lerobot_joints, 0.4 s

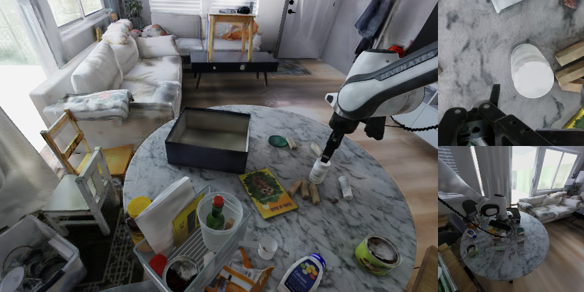R joints -9 13 -14 -125 7 140 -41, 516 -214 126, 0 0 -100, -22 97 0, 81. Camera 358 441 591, 57 -53 -63, -65 -76 5
{"j1.pos": -8.7, "j2.pos": 13.4, "j3.pos": -14.0, "j4.pos": -125.3, "j5.pos": 7.3, "j6.pos": 139.8, "j7.pos": -41.2, "grip.pos": 92}

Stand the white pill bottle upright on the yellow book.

{"j1.pos": -9.1, "j2.pos": 13.8, "j3.pos": -13.6, "j4.pos": -125.0, "j5.pos": 7.0, "j6.pos": 139.7, "j7.pos": -41.3, "grip.pos": 92}
